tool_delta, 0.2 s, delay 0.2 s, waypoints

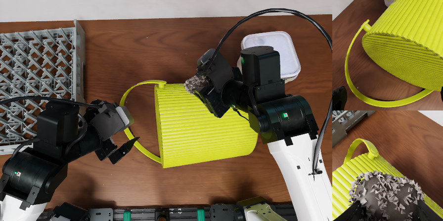R 87 570 254, -54 69 49, 69 3 73, 44. L -101 595 166, 60 63 49, 56 10 -82, 91. Camera 885, 0 95 32, 100 0 0

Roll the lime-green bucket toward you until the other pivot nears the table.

R489549500498497506493 L500500500500500500500
